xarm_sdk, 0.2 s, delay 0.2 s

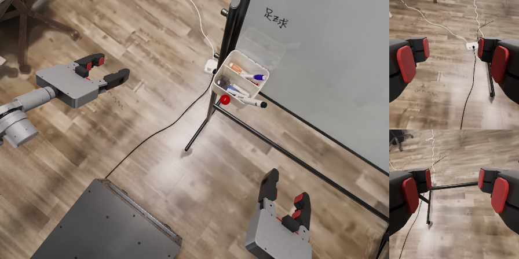R 703 -381 775, 74 9 -67, -2 -99 -15, 106. L 703 418 650, 74 1 -67, 3 -100 2, 106. Base. Camera 544 -119 1651, 15 11 -98, 60 -80 0
right.set_servo_cartesian([702.6, -381.2, 775.1, -167.5, -46.5, -10.0])
right.set_gripper_position(850)
left.set_servo_cartesian([703.1, 417.8, 650.5, 178.2, -47.7, 3.2])
left.set_gripper_position(850)
base.move(0.0, 0.0, 0.0)

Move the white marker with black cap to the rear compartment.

right.set_servo_cartesian([715.7, -321.3, 848.0, -154.1, -45.5, -17.9])
left.set_servo_cartesian([703.0, 418.0, 650.4, 178.2, -47.7, 3.2])
base.move(-0.1, -0.2, 0.0)
